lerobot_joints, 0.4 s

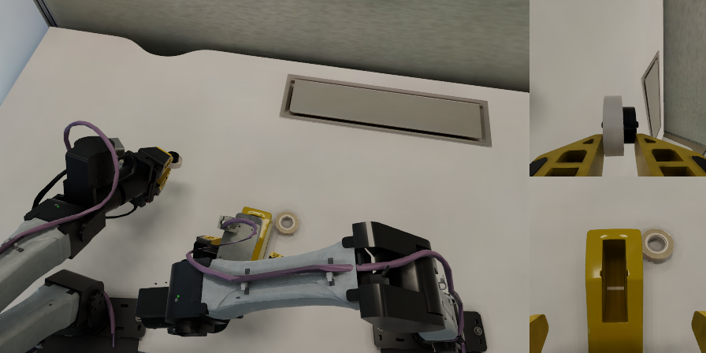R joints 91 118 91 -78 44 111, 106 31 102, 70 -18 -69, -23 -97 1, 94. L joints -16 52 20 -1 14 -82, 271 194 113, 72 -44 -54, 46 -27 84, 20. Camera -113 -14 792, 47 2 -88, 4 -100 0
{"right_j1.pos": 91.3, "right_j2.pos": 118.3, "right_j3.pos": 91.0, "right_j4.pos": -78.3, "right_j5.pos": 44.1, "right_j6.pos": 110.7, "right_grip.pos": 100, "left_j1.pos": -15.6, "left_j2.pos": 52.3, "left_j3.pos": 19.7, "left_j4.pos": -0.9, "left_j5.pos": 13.7, "left_j6.pos": -81.7, "left_grip.pos": 21}

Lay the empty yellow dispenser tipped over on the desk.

{"right_j1.pos": 91.3, "right_j2.pos": 121.6, "right_j3.pos": 86.2, "right_j4.pos": -69.8, "right_j5.pos": 43.8, "right_j6.pos": 110.8, "right_grip.pos": 100, "left_j1.pos": -15.7, "left_j2.pos": 52.3, "left_j3.pos": 19.7, "left_j4.pos": -0.9, "left_j5.pos": 13.7, "left_j6.pos": -81.7, "left_grip.pos": 17}
